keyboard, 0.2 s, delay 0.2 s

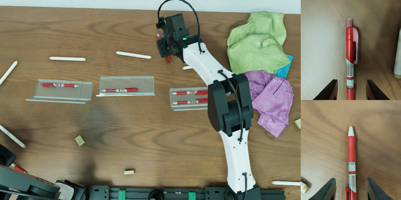R 79 881 526, -20 83 52, 93 0 36, 32. L -465 877 77, -23 96 15, 56 0 83, 31. Camera 930, 2 95 32, 100 -2 0

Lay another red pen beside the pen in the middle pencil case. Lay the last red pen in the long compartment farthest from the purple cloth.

R> a1 f7 w1 L> a1 f6 w1 e1
